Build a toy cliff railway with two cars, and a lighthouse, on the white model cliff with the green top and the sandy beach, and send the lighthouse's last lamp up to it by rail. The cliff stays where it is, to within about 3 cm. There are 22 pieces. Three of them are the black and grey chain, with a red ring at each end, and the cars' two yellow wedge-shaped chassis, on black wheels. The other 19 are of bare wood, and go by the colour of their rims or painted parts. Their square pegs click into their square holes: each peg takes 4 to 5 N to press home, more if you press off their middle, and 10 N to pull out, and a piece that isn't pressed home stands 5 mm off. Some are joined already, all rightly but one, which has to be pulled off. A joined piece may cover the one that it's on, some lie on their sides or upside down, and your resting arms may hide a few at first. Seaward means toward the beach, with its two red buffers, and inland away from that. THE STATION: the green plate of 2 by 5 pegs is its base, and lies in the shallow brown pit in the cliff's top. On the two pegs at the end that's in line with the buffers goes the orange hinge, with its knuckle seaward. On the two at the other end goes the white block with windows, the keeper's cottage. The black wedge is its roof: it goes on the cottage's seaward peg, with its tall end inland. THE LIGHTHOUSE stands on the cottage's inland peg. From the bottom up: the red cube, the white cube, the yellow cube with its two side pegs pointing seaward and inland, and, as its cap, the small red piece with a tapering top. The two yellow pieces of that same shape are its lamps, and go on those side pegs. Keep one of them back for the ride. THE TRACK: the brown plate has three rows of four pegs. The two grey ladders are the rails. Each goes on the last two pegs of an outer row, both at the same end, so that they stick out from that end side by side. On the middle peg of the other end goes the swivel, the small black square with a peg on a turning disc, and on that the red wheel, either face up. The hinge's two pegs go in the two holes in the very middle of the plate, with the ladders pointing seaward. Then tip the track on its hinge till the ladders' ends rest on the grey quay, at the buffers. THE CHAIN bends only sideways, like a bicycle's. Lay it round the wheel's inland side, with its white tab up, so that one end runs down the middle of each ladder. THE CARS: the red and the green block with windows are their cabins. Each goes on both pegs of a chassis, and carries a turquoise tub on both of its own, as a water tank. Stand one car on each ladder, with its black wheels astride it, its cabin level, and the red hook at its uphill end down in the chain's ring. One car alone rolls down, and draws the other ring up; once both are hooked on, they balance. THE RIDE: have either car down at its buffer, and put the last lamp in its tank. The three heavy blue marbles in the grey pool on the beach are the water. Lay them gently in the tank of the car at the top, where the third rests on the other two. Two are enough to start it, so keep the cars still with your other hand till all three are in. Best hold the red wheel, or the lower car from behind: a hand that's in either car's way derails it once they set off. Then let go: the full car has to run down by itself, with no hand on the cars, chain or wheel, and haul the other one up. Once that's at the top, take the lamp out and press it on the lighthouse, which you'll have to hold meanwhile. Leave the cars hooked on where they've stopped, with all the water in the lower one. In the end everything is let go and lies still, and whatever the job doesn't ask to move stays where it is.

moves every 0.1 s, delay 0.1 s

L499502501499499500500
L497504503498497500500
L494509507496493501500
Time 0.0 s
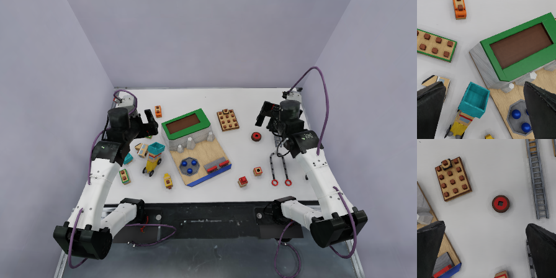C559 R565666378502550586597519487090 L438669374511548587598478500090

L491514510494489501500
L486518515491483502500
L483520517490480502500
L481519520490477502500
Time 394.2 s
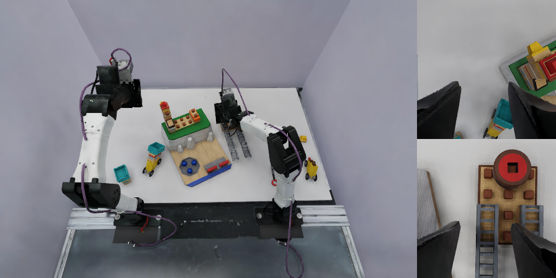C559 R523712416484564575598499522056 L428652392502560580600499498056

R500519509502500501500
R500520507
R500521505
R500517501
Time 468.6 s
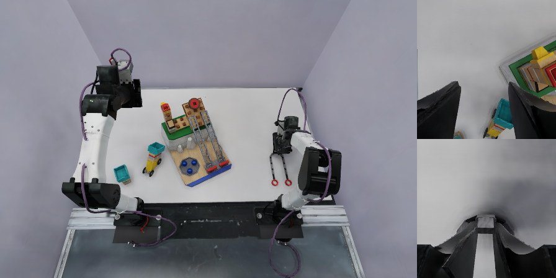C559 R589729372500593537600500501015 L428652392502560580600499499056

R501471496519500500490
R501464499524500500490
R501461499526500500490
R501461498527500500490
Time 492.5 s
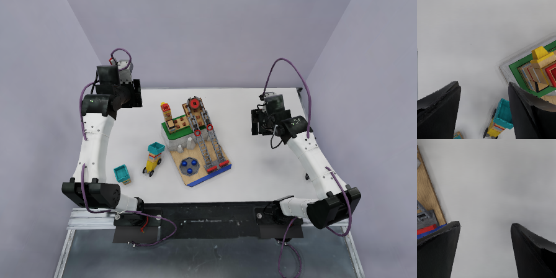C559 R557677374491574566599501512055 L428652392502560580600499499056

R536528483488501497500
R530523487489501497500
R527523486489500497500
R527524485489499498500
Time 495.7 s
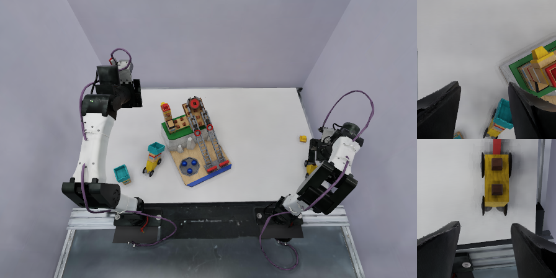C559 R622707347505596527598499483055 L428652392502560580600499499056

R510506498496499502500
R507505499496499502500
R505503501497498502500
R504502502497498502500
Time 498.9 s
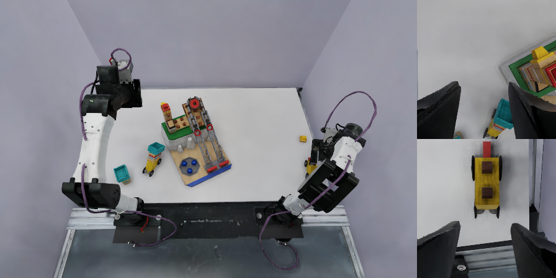C559 R625709347507596527598498482055 L428652392502560580600499499056

R502535499496498502500
R502532500496498502500
R502524500496498501500
R502522500496498501500
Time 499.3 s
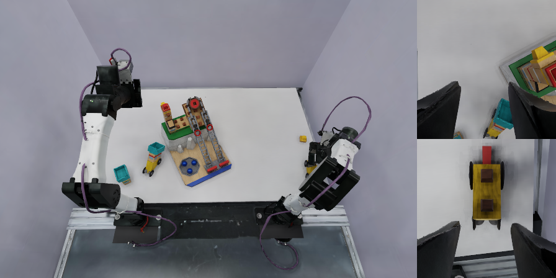C559 R625715348507596527598498483055 L428652392502560580600499499056

R501522498496498502500
R500523497495498502500
R498521496495498503500
R498521497495498503500
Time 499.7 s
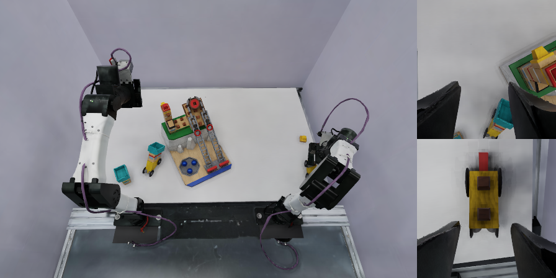C559 R626718348508596528598497483055 L428652392502560580600499499056

R498521496495498503500
R498521496495498503500
R497520495495498503500
R497518496495498503500
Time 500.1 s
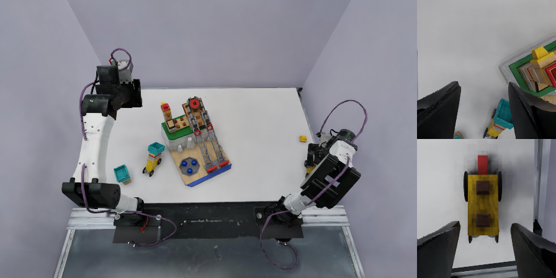C559 R627720349508596528598497483055 L428652392502560580600499499056

R497516496495498503500
R497515496495498503500
R497515495495499503500
R496514494495499503500
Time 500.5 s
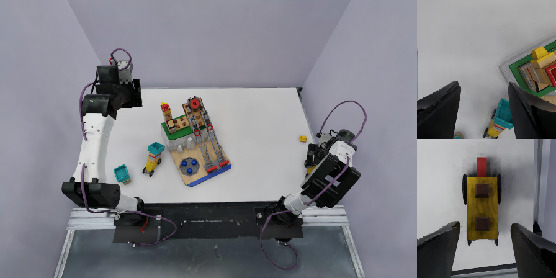C559 R627721349508596528598497483055 L428652392502560580600499499056

R496514494494499503500
R496514494494498503500
R496513494495498503500
R497513494495499503500
R496513494495499504500
R496513494495498504500
R496513495495498504500
R495513495495498504500
R495513495495498504500
R495513495495498504500
R495513495495498504500
R495513495495498504500
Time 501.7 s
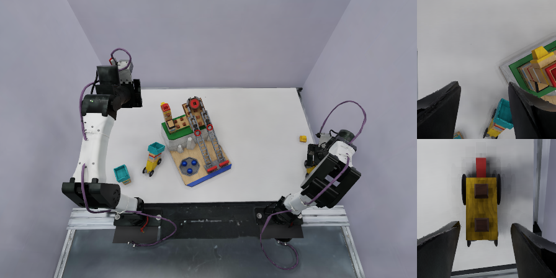C559 R627721349508596528598497483055 L428652392502560580600499499056

R496512495495499503500
R497508495496499502500
R498503496
R499501497
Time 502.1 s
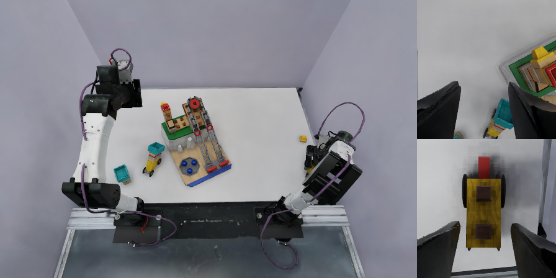C559 R626724348505597525599499483055 L428652392502560580600499499056

R499501497
R499501497
R499501497
R499501497
R499501497
R498501497499500501462
R498501498499500501462
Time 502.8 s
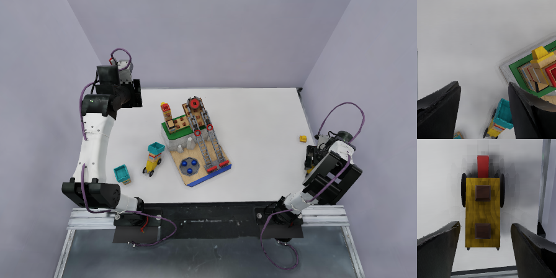C559 R626724348506597525599498484051 L428652392502560580600499499056

R499501499500500501472
R499501499500500500488
R499500499500500500487
R499501499500500501487
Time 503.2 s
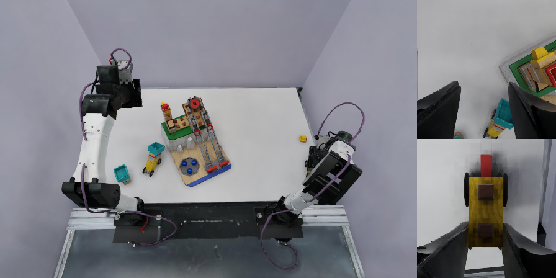C559 R626724348505597524599498484031 L428652392502560580600499499056

R499498499
R499495499
R498486499
R499477500
R495465503
R493455509503499499490
R486452519507498497490
R475453525509496496490
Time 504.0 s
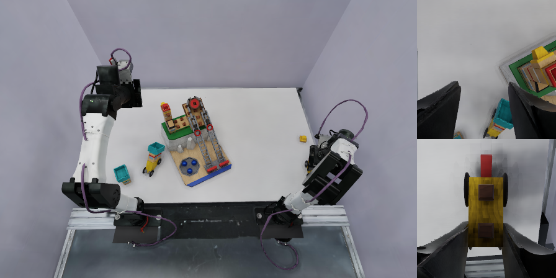C559 R624719347502598521599501485031 L428652392502560580600499499056

R474462522508497497490
R471468523508498498490
R471471526509499498490
R466471531511499498490
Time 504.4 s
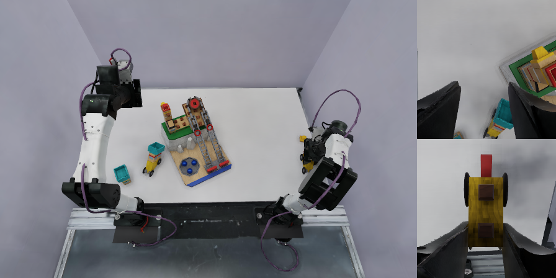C559 R616712351502597524600500492031 L428652392502560580600499499056

R475472526510500498490
R476471527511501498490
R475470528512501498490
R467469533513499498490
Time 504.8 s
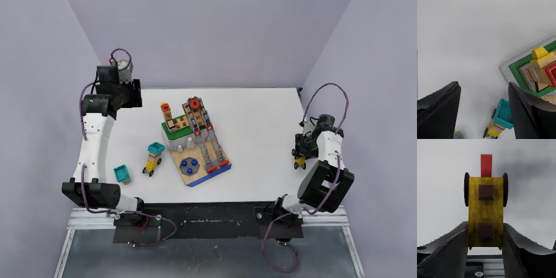C559 R607710357501596527600500496031 L428652392502560580600499499056

R474471528513499498490
R474469528514500498490
R472468527516500499490
R463466531518497499490
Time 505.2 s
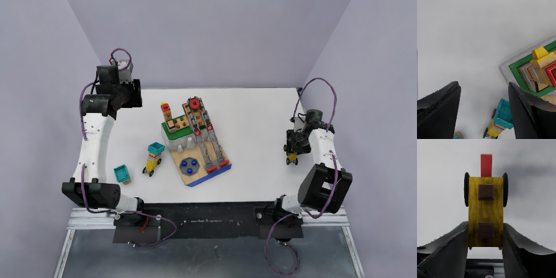C559 R597707361500595530600500501031 L428652392502560580600499499056

R458463531520496500490
R458463528521496500490
R457463526521496501490
R470468522518498501490
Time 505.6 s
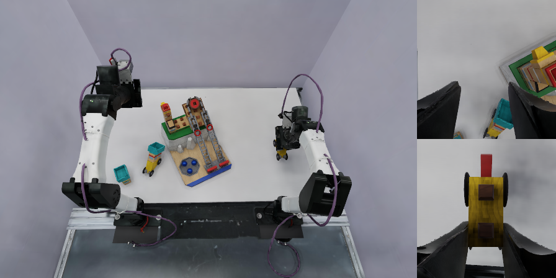C559 R584703365497592538600500510031 L428652392502560580600499499056

R469470520518498502490
R467471519518498503490
R457469519519495503490
R465472517517496503490
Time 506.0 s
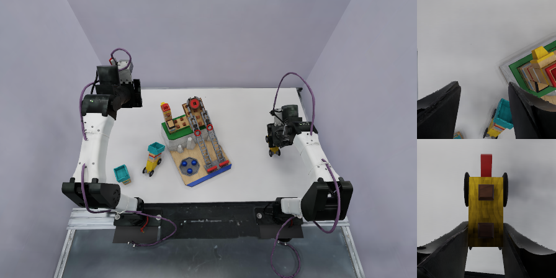C559 R576699367495589545599498514031 L428652392502560580600499499056

R466473517517497504490
R465474517517498505490
R456472517519495505490
R464473515517496505490
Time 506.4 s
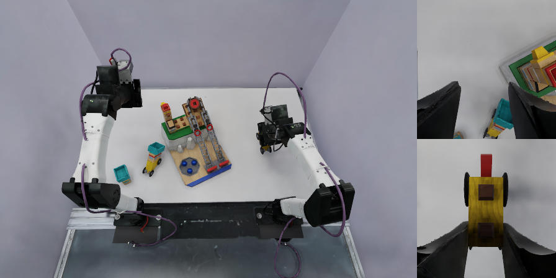C559 R563695369489584553597498524031 L428652392502560580600499499056

R464475514517497506490
R463477514516498506490
R453477513517497507490
R447479512517496508490
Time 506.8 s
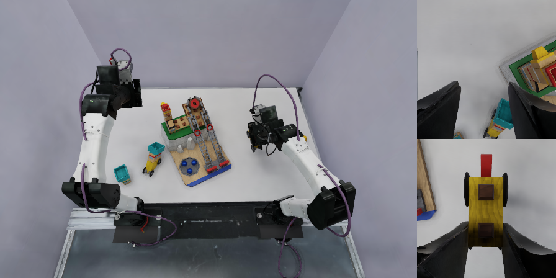C559 R552693370483580558595497531031 L428652392502560580600499499056

R448482513517497509490
R449485513516498509490
R463486514514500508490
R461487515513501508490
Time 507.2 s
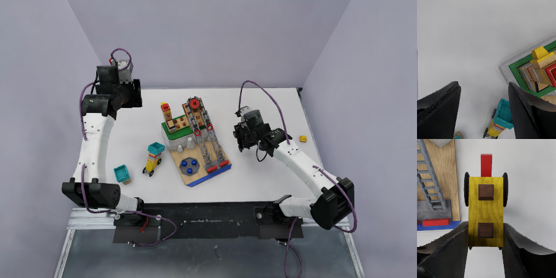C559 R539692369476575562592497538031 L428652392502560580600499499056

R459487514513501508490
R454488512513500509490
R459487511512499509490
R466486512512501509490
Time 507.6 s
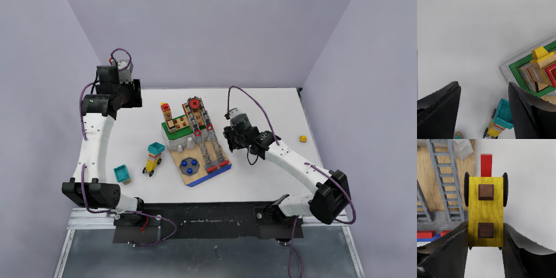C559 R527694369472571565590496543031 L428652392502560580600499499056

R470484513512502509490
R471484511511501509490
R473485510510501509490
R477485510509502508490
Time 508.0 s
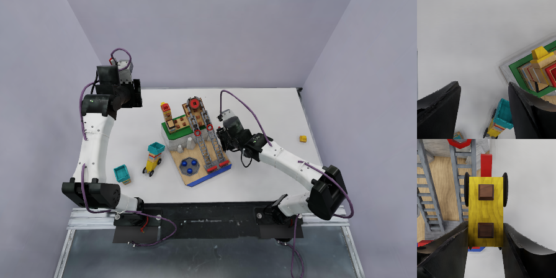C559 R520695370469567567589496545031 L428652392502560580600499499056

R479484510508502508490
R483484509508502508490
R483483509508502508490
R482481509508502509490
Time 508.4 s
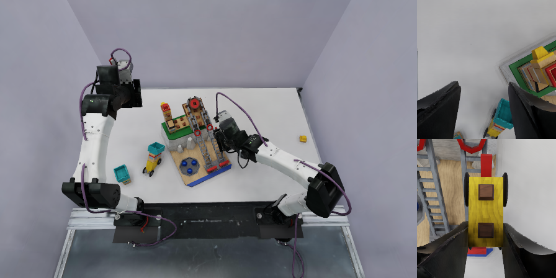C559 R517696370468566568589496546031 L428652392502560580600499499056

R480482508508501508490
R481483508507501508490
R484482509507502508490
R487480509507502508490
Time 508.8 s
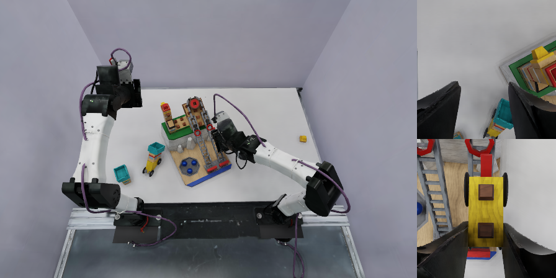C559 R515696370468566568588495546031 L428652392502560580600499499056

R488479510508502509490
R488479509508502508490
R488479509507502508490
R489480508507502508490
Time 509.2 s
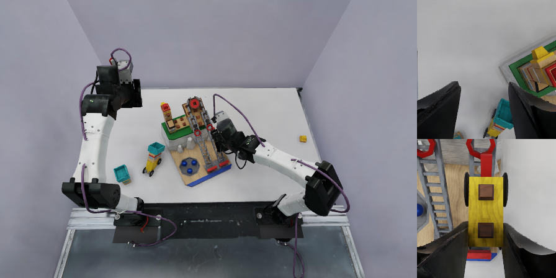C559 R515696370467565569589496546031 L428652392502560580600499499056

R489480508507502508490
R489480508507502508490
R489480508507502508490
R489481508507502508490
R489481508507502508490
R490482507506502507490
R492484506505501506490
